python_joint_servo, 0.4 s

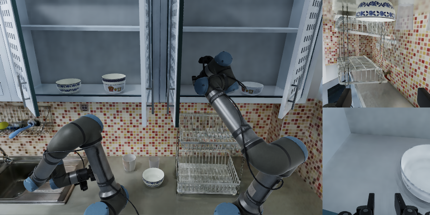R joints -59 -73 -74 -71 81 13, 499 -214 705, 77 24 -59, 25 -96 -7, 31. L joints -25 -108 -122 -136 44 2, 376 340 192, 37 -93 5, 93 37 -4, 88. Camera -774 10 1057, 93 -1 -37, -1 -100 0
right.servo_j([-1.030, -1.276, -1.289, -1.244, 1.410, 0.227])
right.gripper.move(0.031)
left.servo_j([-0.433, -1.890, -2.124, -2.379, 0.770, 0.032])
left.gripper.move(0.088)

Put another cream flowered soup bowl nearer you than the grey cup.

right.servo_j([-1.101, -1.492, -0.985, -1.484, 1.362, -0.079])
